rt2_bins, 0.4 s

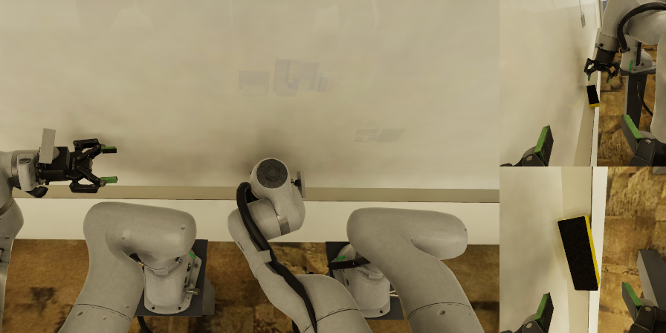R 202 15 113, 32 3 -95, -94 -14 -32, 87. L 178 409 327, 22 -94 -26, -97 -22 -5, 87. Camera -228 45 1007, 51 1 -86, 2 -100 0

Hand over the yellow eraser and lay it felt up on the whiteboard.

0 127 126 130 128 127 129 0 128 128 128 128 128 128 0
